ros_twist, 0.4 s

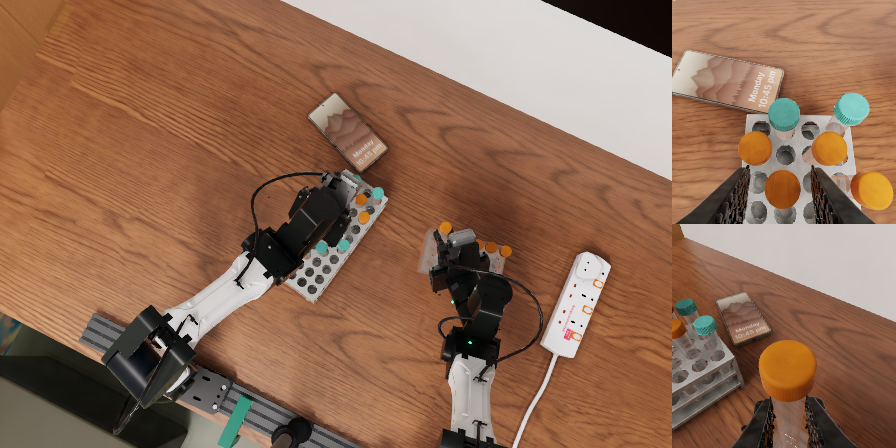R 440 -86 160, 69 63 -35, 67 -74 1, 15. L 422 110 152, 72 -14 -68, -17 -99 2, 32. Camera 159 -11 1470, 16 8 -98, 44 -90 0

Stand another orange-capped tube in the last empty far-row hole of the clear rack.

right_twist: {linear: {x: 0.003, y: 0.001, z: -0.050}, angular: {x: -0.02, y: 0.07, z: 0.02}}
right_gripper: {position: 0.010}
left_twist: {linear: {x: -0.001, y: -0.002, z: -0.044}, angular: {x: 0.03, y: 0.09, z: 0.01}}
left_gripper: {position: 0.032}
